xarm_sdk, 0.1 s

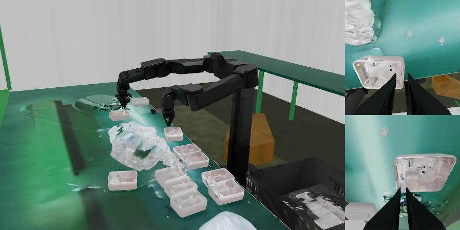R 599 -372 68, 1 -9 -100, 99 12 0, 11. L 412 23 66, 0 0 -100, -19 -98 0, 25. Camera 998 1680 765, -33 -88 -34, -94 35 0
right.set_servo_cartesian([598.9, -372.0, 67.8, 179.9, 5.0, 97.1])
right.set_gripper_position(93)
left.set_servo_cartesian([412.1, 23.5, 66.4, 179.9, 0.2, -10.7])
left.set_gripper_position(213)

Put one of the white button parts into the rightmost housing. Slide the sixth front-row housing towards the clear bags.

right.set_servo_cartesian([599.0, -371.6, 67.9, 179.9, 5.0, 97.1])
right.set_gripper_position(78)
left.set_servo_cartesian([412.1, 23.4, 66.3, 179.9, 0.2, -10.7])
left.set_gripper_position(219)
